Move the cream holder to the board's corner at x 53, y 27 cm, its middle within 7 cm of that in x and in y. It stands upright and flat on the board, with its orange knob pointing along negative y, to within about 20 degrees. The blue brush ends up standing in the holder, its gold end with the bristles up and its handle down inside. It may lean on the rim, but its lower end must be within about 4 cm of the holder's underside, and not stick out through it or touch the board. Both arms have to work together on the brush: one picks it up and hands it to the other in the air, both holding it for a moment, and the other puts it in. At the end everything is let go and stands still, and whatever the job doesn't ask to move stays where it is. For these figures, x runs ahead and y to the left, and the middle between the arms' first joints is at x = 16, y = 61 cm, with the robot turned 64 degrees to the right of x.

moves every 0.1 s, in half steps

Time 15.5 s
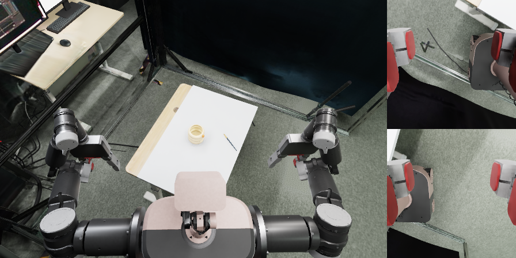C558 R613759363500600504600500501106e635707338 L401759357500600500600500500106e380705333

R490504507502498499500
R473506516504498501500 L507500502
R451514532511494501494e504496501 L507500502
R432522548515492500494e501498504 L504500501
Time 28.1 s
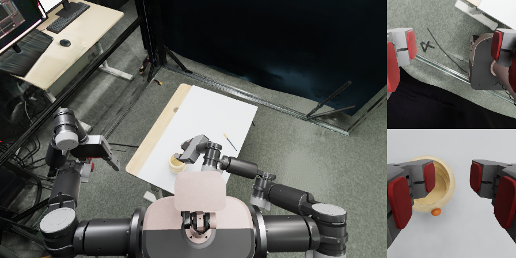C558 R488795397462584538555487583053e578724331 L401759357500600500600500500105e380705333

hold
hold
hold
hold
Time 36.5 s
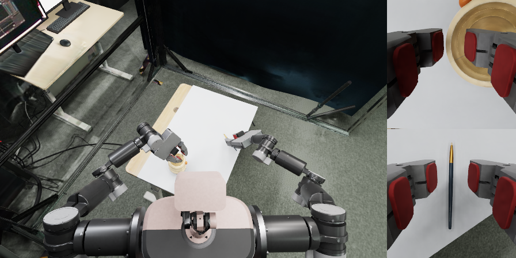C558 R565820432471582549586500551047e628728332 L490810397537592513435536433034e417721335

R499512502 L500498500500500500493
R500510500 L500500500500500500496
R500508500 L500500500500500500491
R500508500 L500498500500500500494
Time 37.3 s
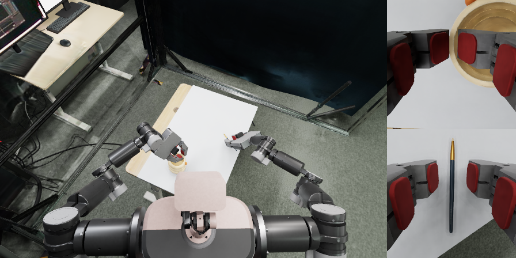C558 R564823433471582549586500551044e626729332 L491810398538592513435537434010e417721335

L496484499
R500502500 L498478499
L496474499
R500502500 L498480501
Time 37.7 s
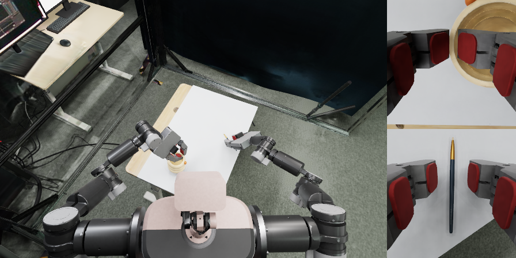C558 R564824433471582549586500551045e626729332 L490805397538592513434537434010e416720336

R500504500 L498486501
L498492501
hold
hold
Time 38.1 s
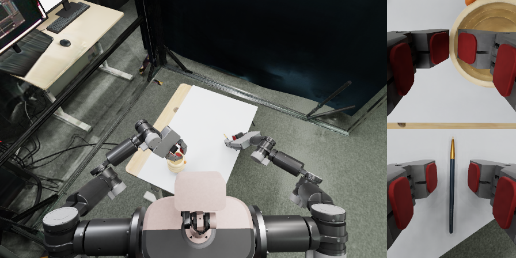C558 R564824433471582549586500551047e626730332 L490804397538592513434537434010e415720336

hold
hold
hold
hold
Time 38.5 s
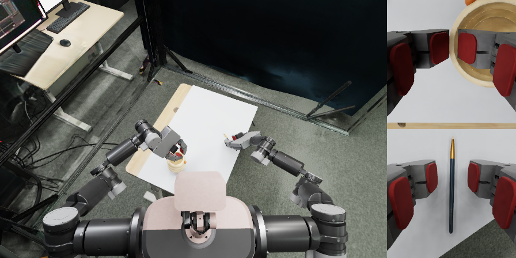C558 R564824433471582549586500551047e626730332 L490804397538592513434537434010e415720336

hold
hold
hold
hold
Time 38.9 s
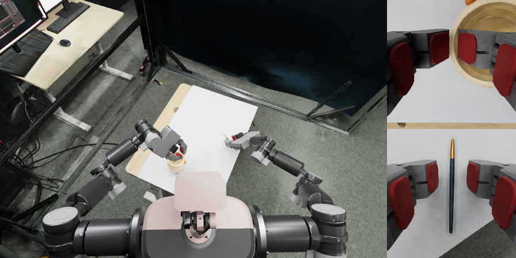C558 R564824433471582549586500551045e626730332 L490804397538592513435537434010e415720336

hold
hold
hold
hold
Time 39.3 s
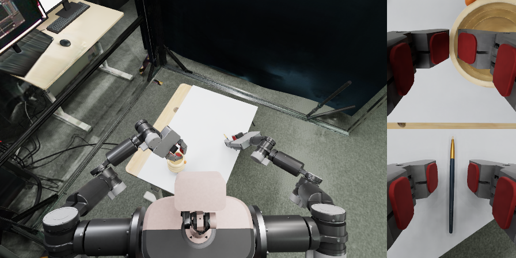C558 R564824433471582549586500551045e626730332 L490804397538592513435537434010e415720336

hold
hold
hold
hold
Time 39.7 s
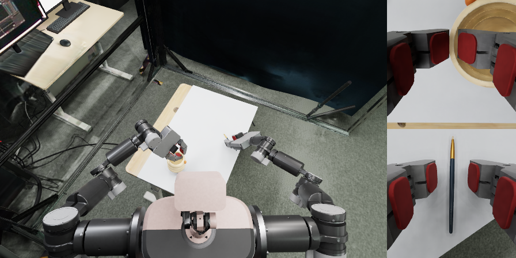C558 R564824433471582549586500551046e626730332 L490804397538592513435537434010e415720336

hold
hold
hold
hold
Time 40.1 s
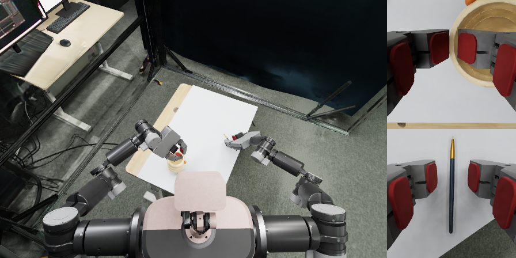C558 R564824433471582549586500551047e626730332 L490804397538592513435537434010e415720336

hold
hold
hold
hold
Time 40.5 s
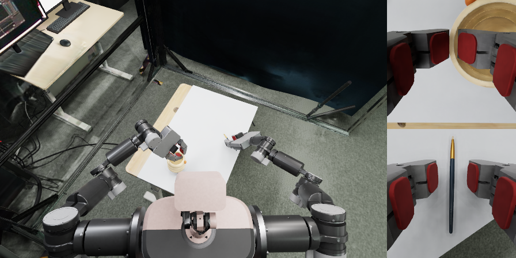C558 R564824433471582549586500551045e626730332 L490804397538592513435537434010e415720336

hold
hold
hold
R498502501500500500485 L494498502500492500500
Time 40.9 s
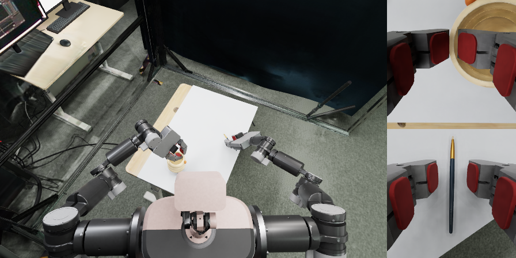C558 R564825433471582549586500551037e626730332 L490803397538591514436537433010e415721336

R498504501498500501486 L487496504502484499500
R499504502 L471494508502468499500
R499502502 L458492512501454498500
R498504501500500500490 L450490514501444498500
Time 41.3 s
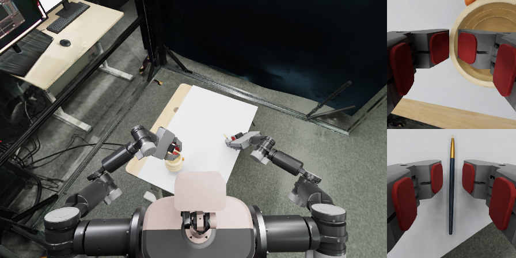C558 R564825433471582549586500551026e625729332 L483801400533591525459538417010e411728332

R499506502500500500492 L444490514501434498500
R499504502500500500496 L442496508503432497500
R498504501 L439500504502434499500e529546463
R499504502 L440506500501434498500e542540463
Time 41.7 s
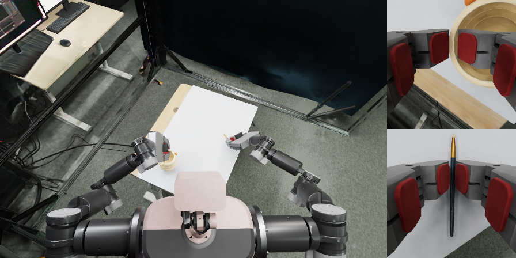C558 R564826433471582549586500552016e624729332 L468801402516590540506539408010e413737325

R499504502 L445508495501434496500
R498502501500500500494 L445508497501440498500
R500502500500500500495 L454512492501446498500
L469528494500464500500
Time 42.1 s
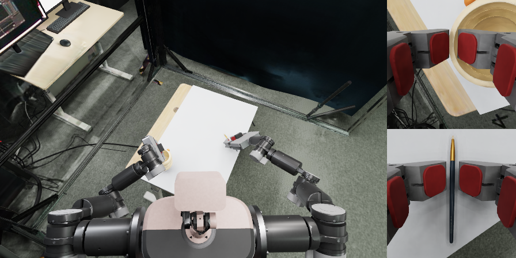C558 R564827434471582549586500552006e623729332 L456803402499589545545540421010e420741320

R498502501 L487540497500482500500
L493532498500492500500e511516478
L499522498e510512483
L503512497
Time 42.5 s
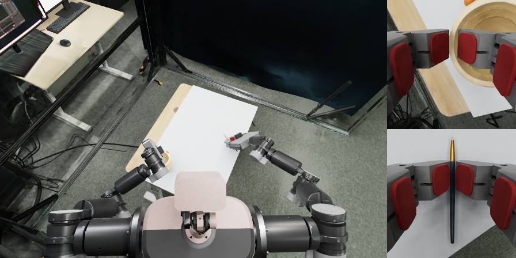C558 R564827434470582549586500552009e623729332 L455809401496590544550540423010e422744317

hold
hold
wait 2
R500498500 L500500500500500500519
R500492500 L500502500500500500519
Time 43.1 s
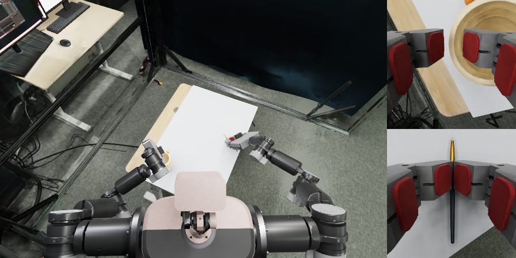C558 R563827434470582549586500552009e623729332 L455809401496590544550540423025e422744316

R500490500 L501500498500500500525
R498488501 L501498496500500500519
R493488498 L503496495500500500512
R488486493 L503494495500500500506
